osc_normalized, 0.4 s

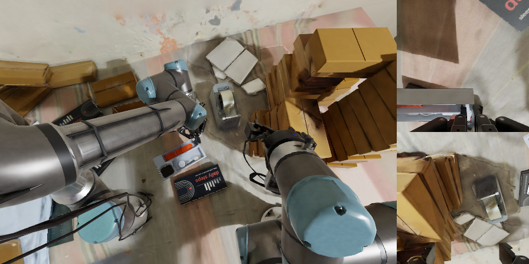R 281 -174 331, 70 -12 -71, 18 98 1, 87. L 310 42 87, -60 -27 -75, 60 -77 -21, 10. Camera 81 2 761, 37 5 -93, 7 -100 -3

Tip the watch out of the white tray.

[0.000, 0.000, 0.000, 0.000, 0.000, 0.000, -0.99, -0.117, 0.406, 0.031, 0.514, -0.230, 0.239, 1.00]
